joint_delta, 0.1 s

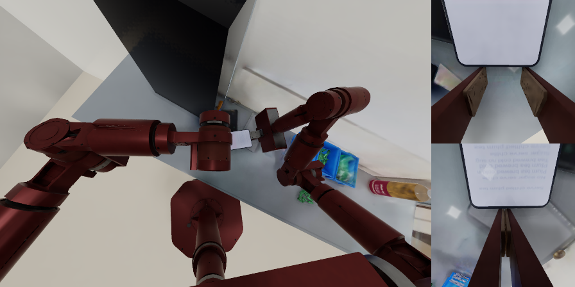R joints 166 -94 -92 -106 5 142 -85, 490 -239 36, -2 10 -99, 100 5 -1, 0. L joints -22 115 -1 -73 -71 88 -11, 478 -61 34, 0 -8 -100, -100 -7 0, 38. Base. Head -8 80. Camera 396 -12 531, 17 -11 -98, -10 -99 9

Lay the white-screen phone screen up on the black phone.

L500500500499500500499498 B502507511
